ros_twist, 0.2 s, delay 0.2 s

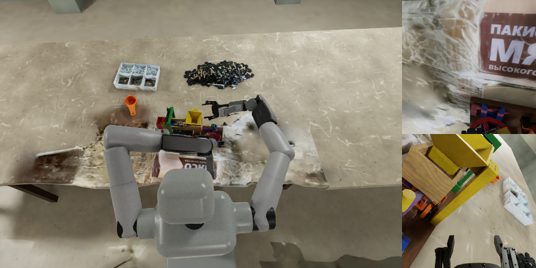R 598 -73 87, 17 91 -39, 78 12 62, 63. L 393 -123 93, 45 -31 -84, 17 95 -26, 16. Camera -122 -22 1145, 48 -1 -88, -5 -100 -1

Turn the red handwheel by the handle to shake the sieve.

right_twist: {linear: {x: 0.000, y: 0.000, z: 0.000}, angular: {x: 0.00, y: 0.00, z: 0.00}}
right_gripper: {position: 0.064}
left_twist: {linear: {x: 0.000, y: 0.000, z: -0.041}, angular: {x: 0.00, y: 0.00, z: 0.00}}
left_gripper: {position: 0.009}
